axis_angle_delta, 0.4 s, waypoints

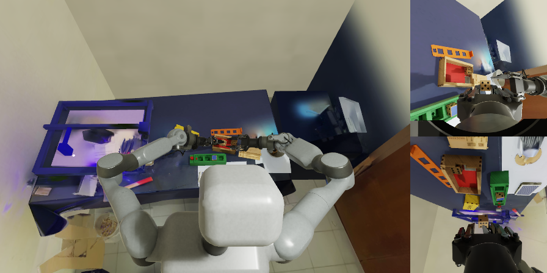R 559 -102 165, 22 90 -37, -97 20 -10, 45. L 563 -65 160, 24 -80 -55, -21 -59 78, 28. Camera -87 24 1347, 50 0 -86, -1 -100 -1

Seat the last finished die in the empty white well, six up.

right position: 0.4 1.8 -0.3; rotation: -0.12 -0.86 0.50 0.5; gripper: 0.0
left position: 0.0 0.0 0.0; gripper: 0.0
